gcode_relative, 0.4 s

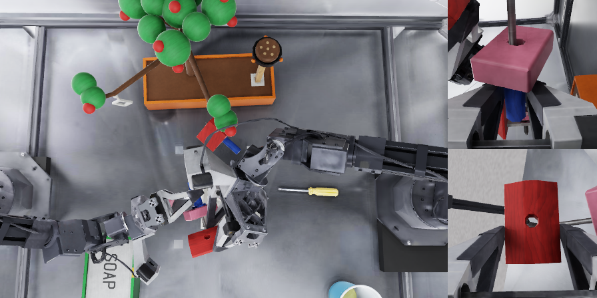R -64 0 222, -68 45 -58, 71 22 -67, 46. L 7 32 176, 38 -92 -1, 5 3 -100, 13. Camera -6 -5 883, 14 -2 -99, 0 -100 2

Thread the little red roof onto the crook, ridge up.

T1 G91 G1 X-0.4 Y0.3 Z0.1 A0.2 B-0.1 C0.0 S30.4
T2 G91 G1 X0.0 Y0.0 Z0.0 A0.0 B0.0 C0.0 S0.0
